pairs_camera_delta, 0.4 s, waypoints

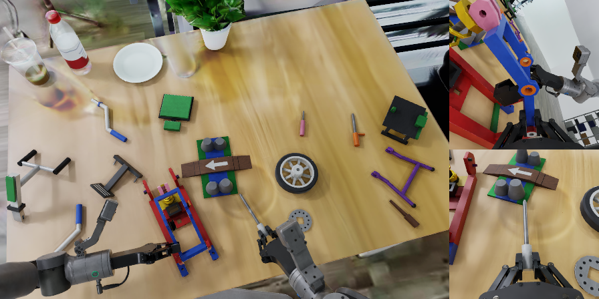R 95 197 832, -43 -43 80, 86 -46 22, 14. L -108 218 782, 96 -17 20, 20 -3 -98, 11. Camera 878, 0 -43 -90

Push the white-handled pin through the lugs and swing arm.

R: position x=+1 y=-10 z=-16 rotation rx=+0.4 ry=+0.0 rz=+0.1 grip=-14 | L: position x=+0 y=+0 z=+0 grip=-11
